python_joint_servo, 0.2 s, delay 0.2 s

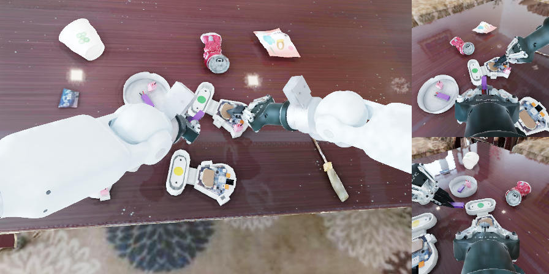R joints 14 52 -79 76 77 -14 -7, 611 -64 32, 44 52 -73, 76 -65 0, 0. L joints -16 -50 78 -91 -86 21 -12, 573 33 59, 47 -46 -75, -70 -72 0, 13. Camera 156 200 866, 41 -21 -89, -10 -98 19
right.servo_j([0.246, 0.900, -1.374, 1.329, 1.339, -0.239, -0.128])
right.gripper.move(0.000)
left.servo_j([-0.288, -0.872, 1.361, -1.586, -1.497, 0.360, -0.210])
left.gripper.move(0.013)

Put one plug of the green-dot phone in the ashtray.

right.servo_j([0.243, 0.900, -1.379, 1.328, 1.340, -0.248, -0.126])
left.servo_j([-0.311, -0.833, 1.367, -1.468, -1.459, 0.330, -0.058])
left.gripper.move(0.000)
